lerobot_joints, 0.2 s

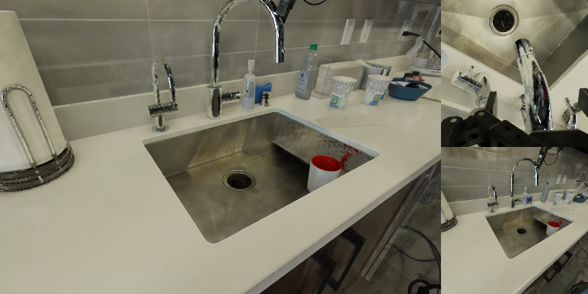R joints 15 5 -9 -104 21 114 -42, 601 147 318, 6 33 -94, -67 71 21, 84. Camera 117 606 329, 73 -44 -52, -51 -86 2
{"j1.pos": 15.2, "j2.pos": 4.8, "j3.pos": -8.7, "j4.pos": -103.7, "j5.pos": 21.0, "j6.pos": 113.6, "j7.pos": -41.6, "grip.pos": 100}

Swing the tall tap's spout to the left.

{"j1.pos": 15.4, "j2.pos": 6.7, "j3.pos": -8.5, "j4.pos": -101.3, "j5.pos": 22.0, "j6.pos": 113.4, "j7.pos": -41.0, "grip.pos": 100}
